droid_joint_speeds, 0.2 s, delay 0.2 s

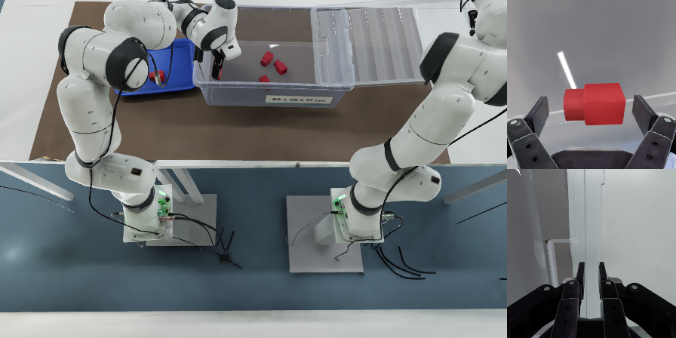R joints -20 17 -16 -87 0 107 -35, 549 -793 239, -1 -9 -100, 0 -100 9, 17. L joints -15 21 -20 -112 19 127 59, 534 149 24, 1 17 -99, -98 20 2, 86. Camera -306 4 1070, 36 -1 -93, 1 -100 1

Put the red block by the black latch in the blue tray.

[0.00, 0.00, 0.00, 0.00, 0.00, 0.00, 0.00, 1.00, 0.00, 0.00, 0.00, -0.01, 0.01, 0.01, -0.01, 0.51]
